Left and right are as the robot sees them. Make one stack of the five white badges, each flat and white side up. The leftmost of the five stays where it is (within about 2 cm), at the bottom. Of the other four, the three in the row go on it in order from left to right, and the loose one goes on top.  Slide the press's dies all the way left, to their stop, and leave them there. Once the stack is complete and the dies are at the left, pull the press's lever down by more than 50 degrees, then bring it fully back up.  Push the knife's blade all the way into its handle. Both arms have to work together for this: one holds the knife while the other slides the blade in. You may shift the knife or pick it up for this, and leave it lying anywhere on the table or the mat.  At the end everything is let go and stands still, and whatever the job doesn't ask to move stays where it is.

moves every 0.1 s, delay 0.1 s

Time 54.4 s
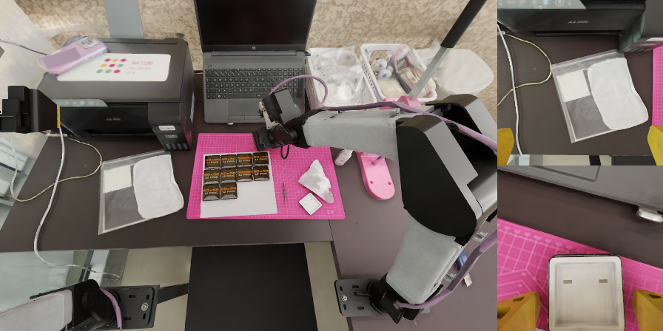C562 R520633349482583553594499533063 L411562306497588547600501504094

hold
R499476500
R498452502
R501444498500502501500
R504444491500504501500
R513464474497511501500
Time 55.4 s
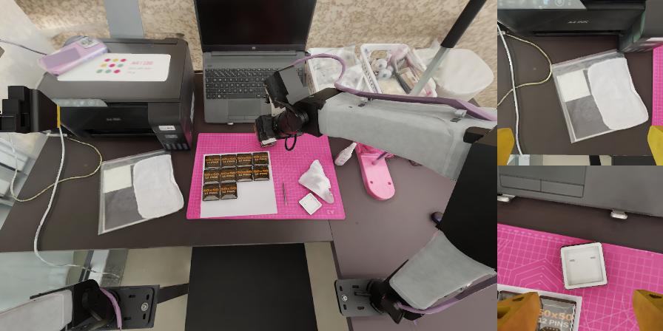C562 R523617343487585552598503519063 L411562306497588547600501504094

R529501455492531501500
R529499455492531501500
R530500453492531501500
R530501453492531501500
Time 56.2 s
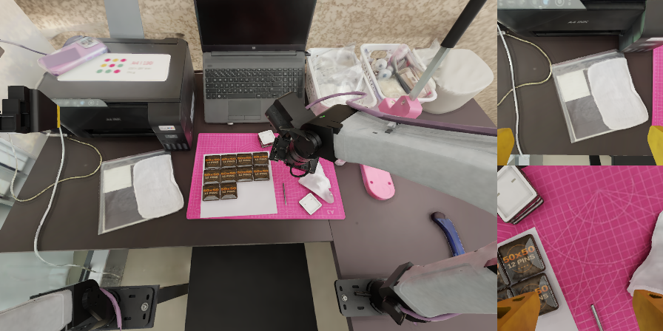C562 R534618320507592538594507466063 L411562306497588547600501504094

R532502450492531499500
R532503451492531499500
R532505451491531498500
R525504462493523498500
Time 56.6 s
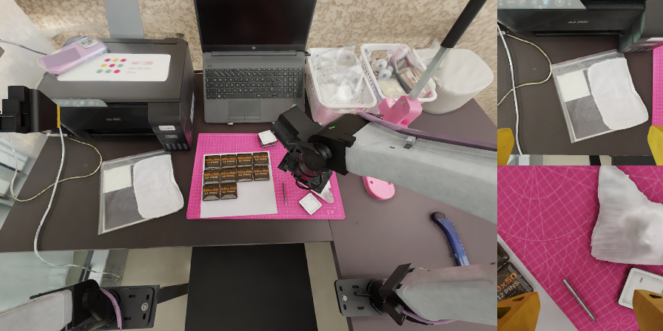C562 R540619308513595529581506442063 L411562306497588547600501504094

R521510467494518498500
R517515472495514498500
R516518473495513498500
R514515477496511499500
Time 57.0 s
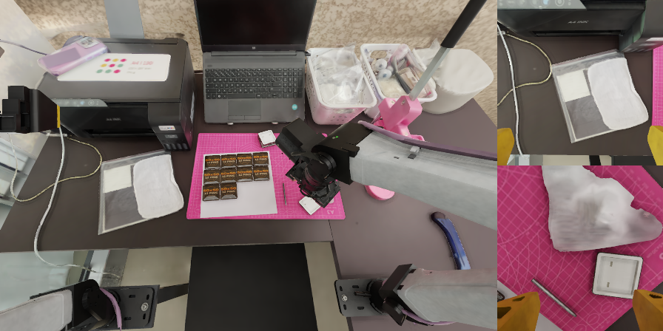C562 R545623301518596521570503429063 L411562306497588547600501504094

R510511482497509499500
R509509485498507499500
R508509487498505499500
R509510487498504498500
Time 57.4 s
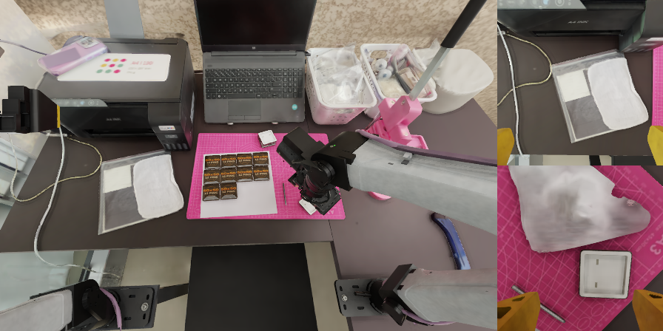C562 R546626298519597518565502424063 L411562306497588547600501504094

R509510487498504498500
R509511487498504498500
R509511487498504498500
R509508488497503497500
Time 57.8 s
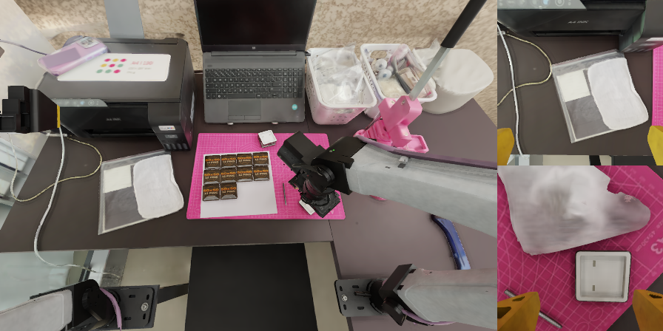C562 R547628298518597518563503422063 L411562306497588547600501504094

R508506488497502497500
R508504489497502497500
R508504489497502497500
R509504489497502497500
R509504489497502497500
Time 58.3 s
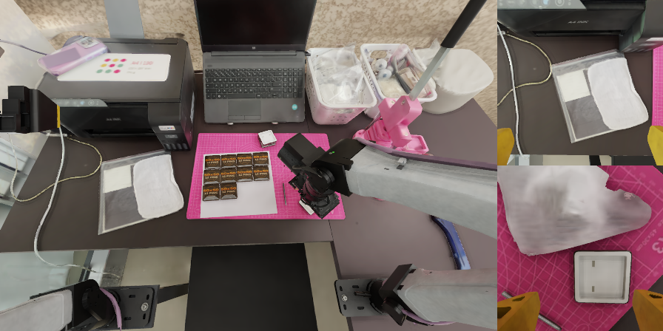C562 R547629297518597518562503422063 L411562306497588547600501504094

R508504489497501497500
R506502492498501497500
R504500495
R503499497
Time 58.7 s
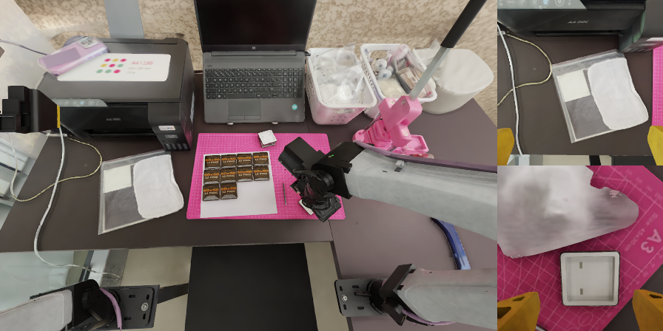C562 R548630295520597515561500421063 L411562306497588547600501504094

R503499499
R502499500
hold
hold
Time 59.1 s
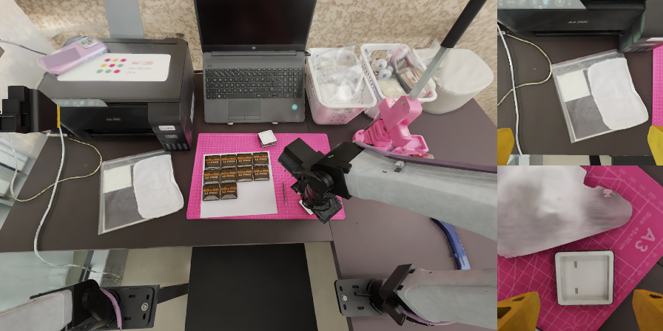C562 R549630294520597514561499420063 L411562306497588547600501504094

hold
R501505502
R502511502
R502514503
R500515505
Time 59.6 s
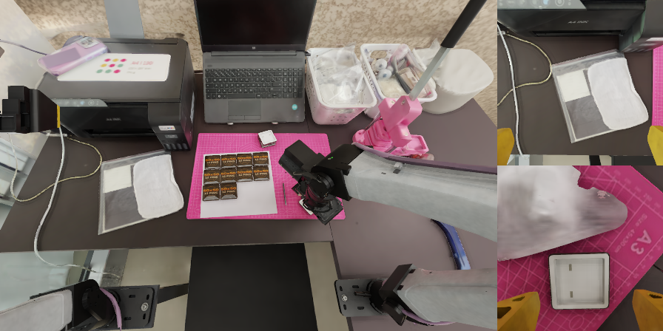C562 R550632293522597514561498420063 L411562306497588547600501504094

R498514506
R498514506
R498513506
R498513506
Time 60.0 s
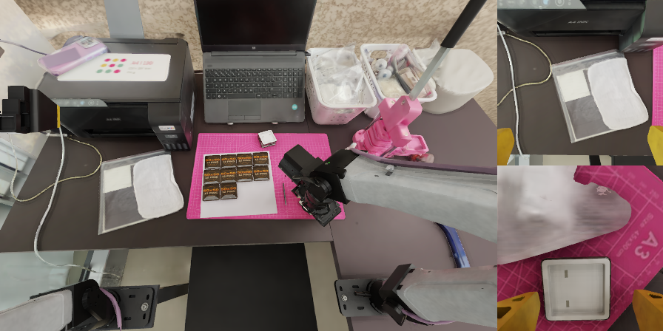C562 R550635293521597514561498420063 L411562306497588547600501504094

R498512506
R498509506
R498506505
R499505505
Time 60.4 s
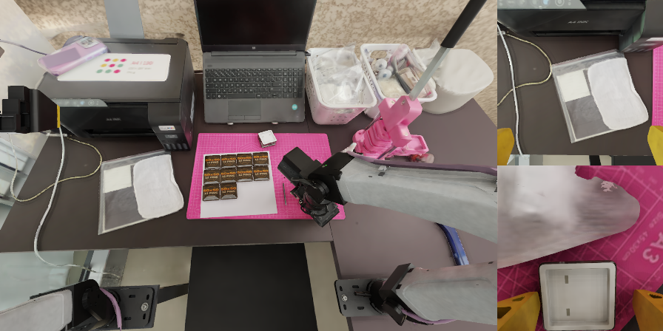C562 R550637294521597515561499420063 L411562306497588547600501504094

R499504504
R500504504
R500504503
R500502502
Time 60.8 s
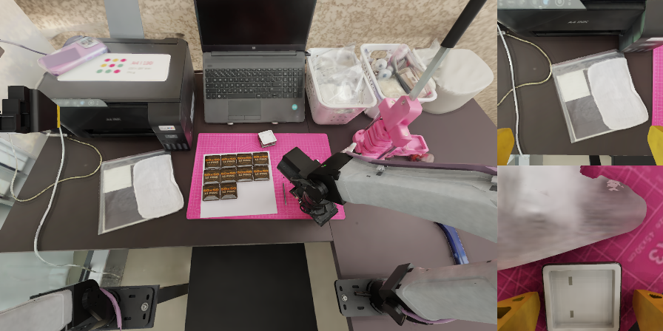C562 R549638294521597515560499420063 L411562306497588547600501504094

hold
hold
hold
R500501501500500500482
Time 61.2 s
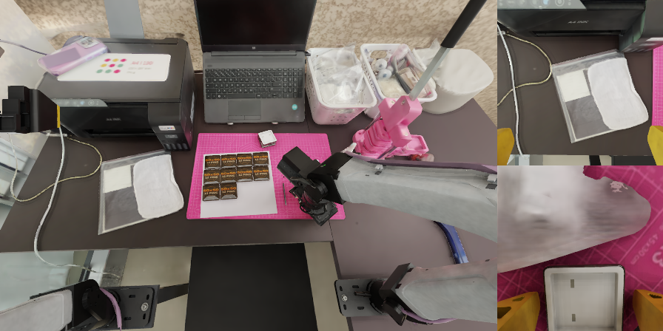C562 R549638295521597515561499421063 L411562306497588547600501504094

R500501501500500500482
R500501500500500500490
hold
hold
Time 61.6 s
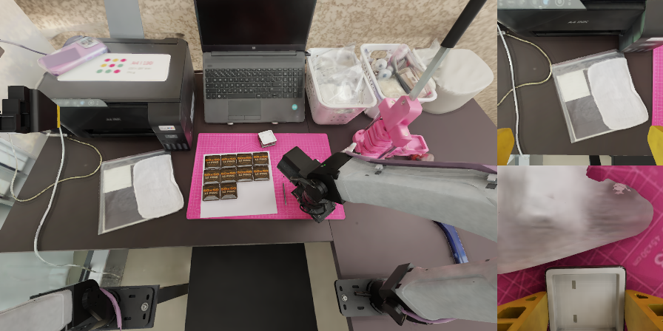C562 R549638295521597516561500421048 L411562306497588547600501504094

hold
R499488501
R497475503
R498469503
R497465503
R500460500
R502455497
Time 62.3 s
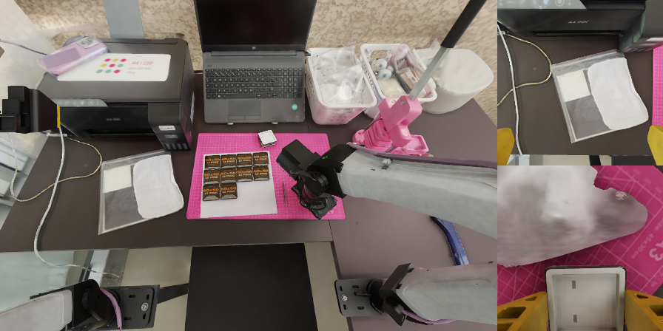C562 R549633296521597515561499421048 L411562306497588547600501504094

R497458506500495501500
R493465514500489501500
R487476524499482500500
R483485530499476499500
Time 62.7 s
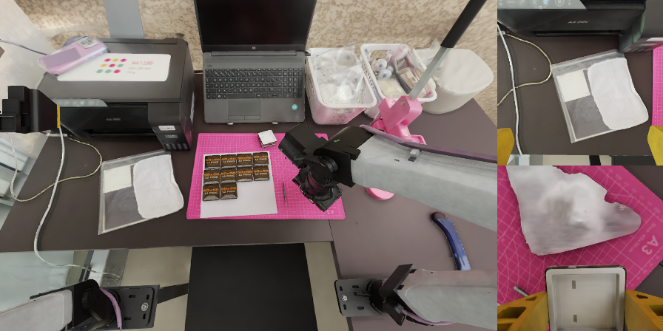C562 R547623300519597518565501424048 L411562306497588547600501504094

R480491534498473499500
R479493536499471500500
R476491540500471502500
R473490541501470503500
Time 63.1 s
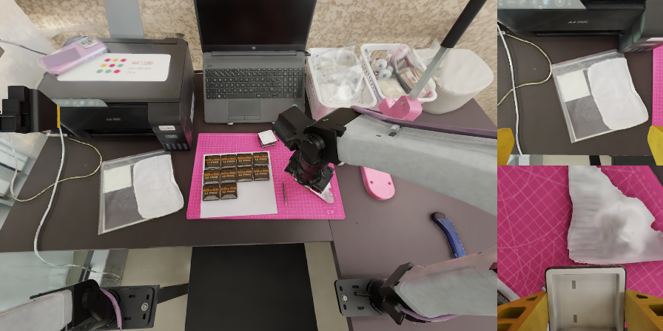C562 R543622309518596519581496441048 L411562306497588547600501504094

R471490542501469504500
R470491541501469504500
R470491541501469504500
R470491541501469504500
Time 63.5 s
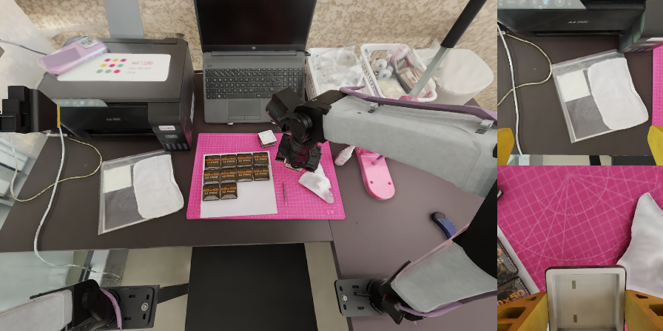C562 R537622322512597522594496465048 L411562306497588547600501504094

R470490541501469504500
R470490541501469504500
R470490540501469504500
R472490536500470503500
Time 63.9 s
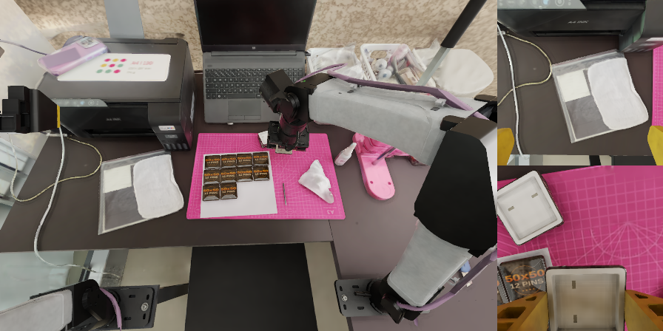C562 R530622335505597525600497492048 L411562306497588547600501504094

R479491523499477503500
R482497517499480503500
R484501513499482503500
R483503515499483503500
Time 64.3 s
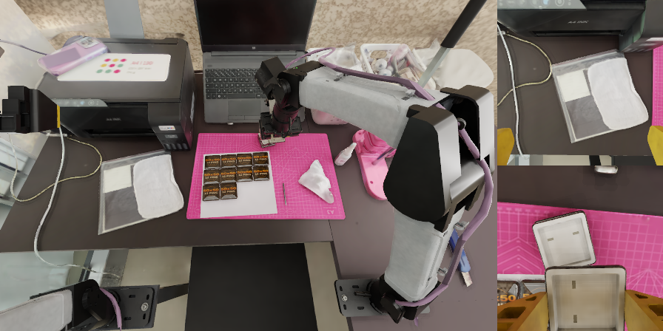C562 R525622343500597525599497514048 L411562306497588547600501504094

R484503515500485503500
R487498510501490504500
R489497507501492504500
R488496507501494505500
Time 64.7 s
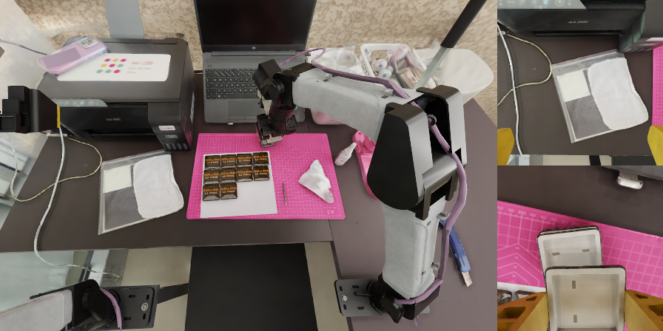C562 R524626346499597523596495526048 L411562306497588547600501504094

R488498508501494505500
R488500509502495505500
R488499510502495505500
R487499510503495506500
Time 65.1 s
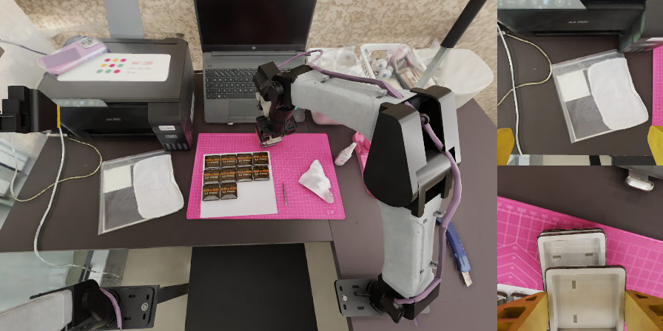C562 R523628347498598521595495530048 L411562306497588547600501504094

R488497509502496506500
R488494508503497506500
R489493506502498505500
R489493506502499505500
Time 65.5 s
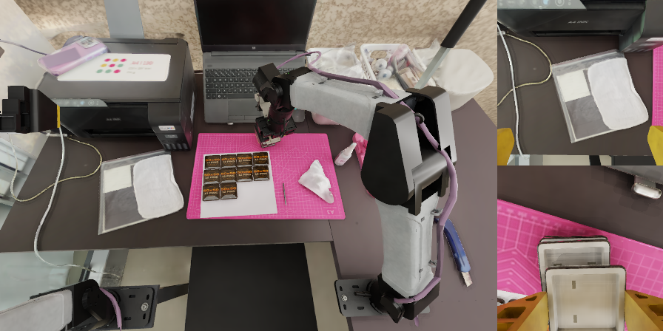C562 R523630348497598522594496532048 L411562306497588547600501504094

R490493505502499505500
R490493505502499505500
R491493505502499504500
R492493504502499503500
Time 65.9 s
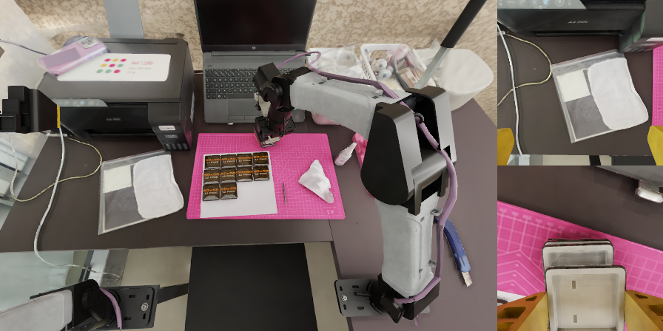C562 R522629348495597522594497533048 L411562306497588547600501504094

R495495503
R497498501
hold
hold
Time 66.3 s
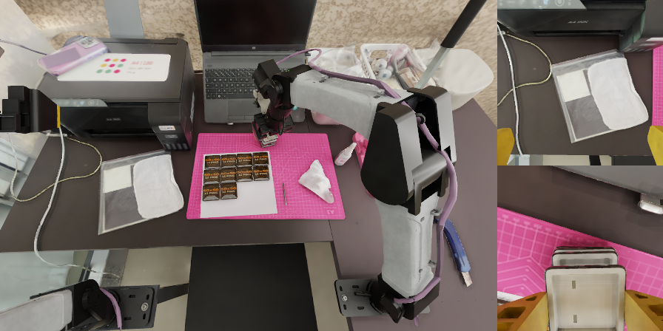C562 R520628349493597524594499533048 L411562306497588547600501504094

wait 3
R500503500
R500506501
R499509503
R499508503
R499507502
R500506502
R500504502
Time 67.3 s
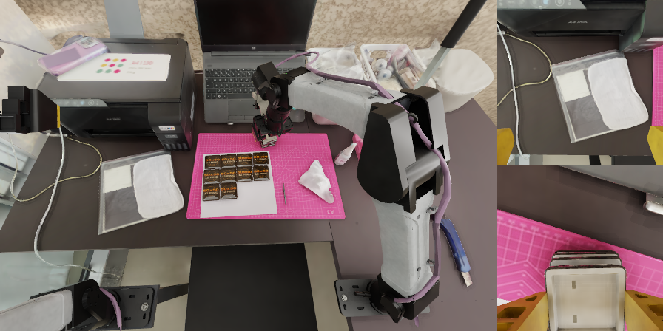C562 R520630350493597523594499533048 L411562306497588547600501504094

R500506501
R501506499
R501506498
R502506498
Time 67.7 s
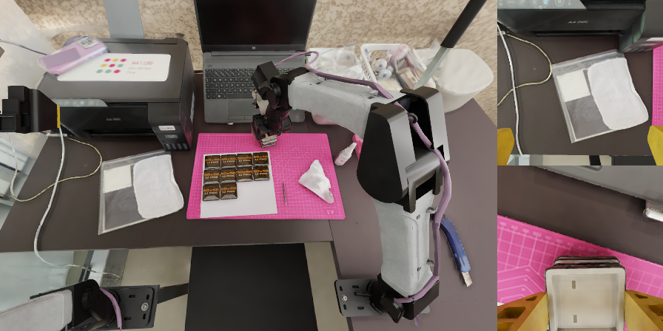C562 R520630351492597524594499533048 L411562306497588547600501504094

R502506497
R502506497
R502506497
R502504497
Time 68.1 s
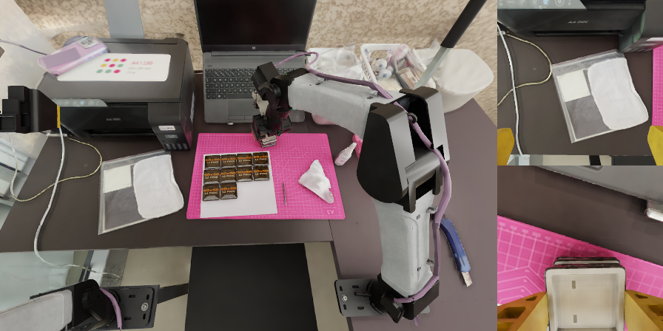C562 R520631351492597524594499533048 L411562306497588547600501504094

R501502499
hold
hold
hold
R500500500500500500516
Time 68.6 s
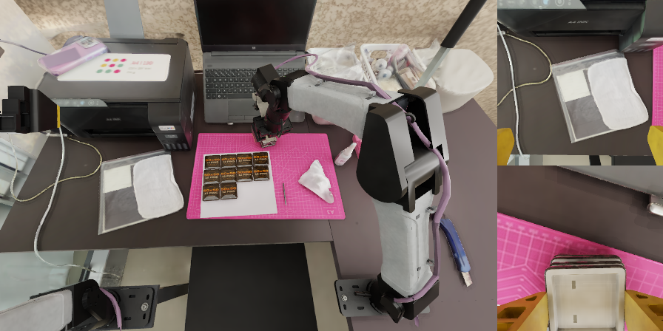C562 R520632350493597524594499533048 L411562306497588547600501504094

R500500500500500500516
R500500500500500500510
hold
hold
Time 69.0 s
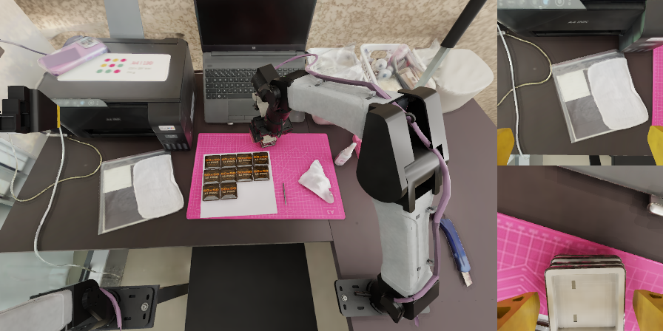C562 R520632350493597524594499533063 L411562306497588547600501504094

hold
R500476501
R499452502
R503439499
R509439493501500502500
R523458478499501502495
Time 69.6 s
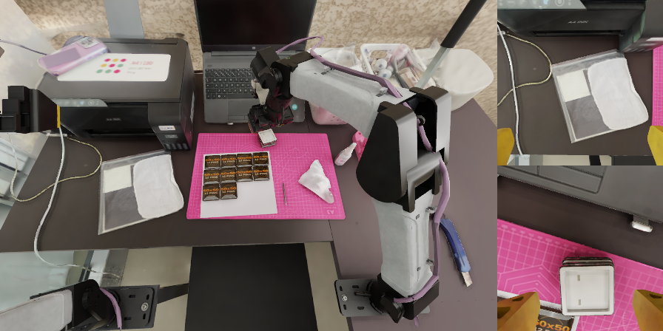C562 R519621352491596526594499533063 L411562306497588547600501504094

R533464470500502503495
R538465471503503506493
R535465477506503508500
R530466482509502509494
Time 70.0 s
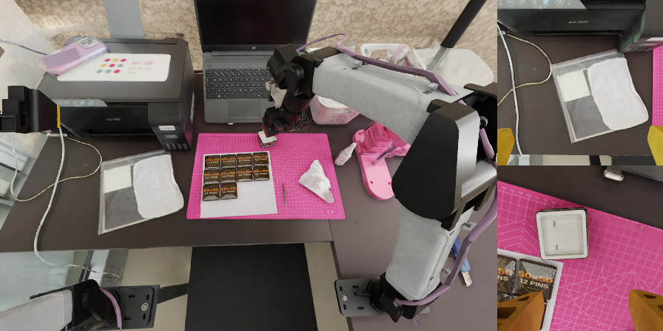C562 R530616342493598521595501531056 L411562306497588547600501504094

R528469482509501510500
R527471481509501510494
R528471482509501510500
R528472482509501509494
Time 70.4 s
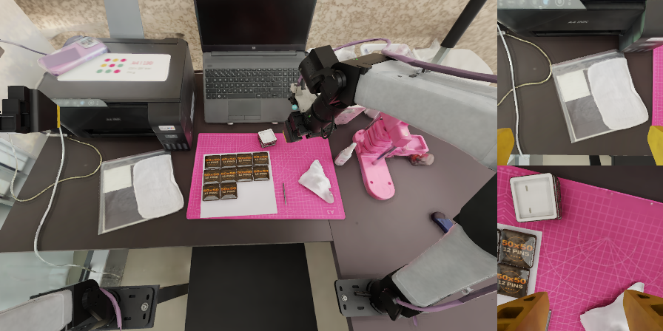C562 R541611334487596524596506527049 L411562306497588547600501504094

R527472481509501509500
R527474480508501509494
R528475479508501509500
R528475479508500508494
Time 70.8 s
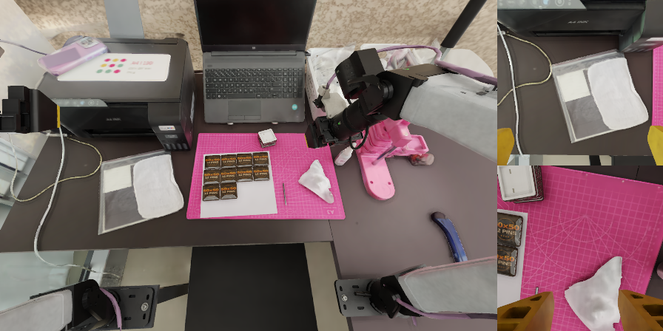C562 R552607327482594529597511523042 L411562306497588547600501504094

R528476478508500508500
R528477478508500508493
R530480478507499508495
R531482478506499508494
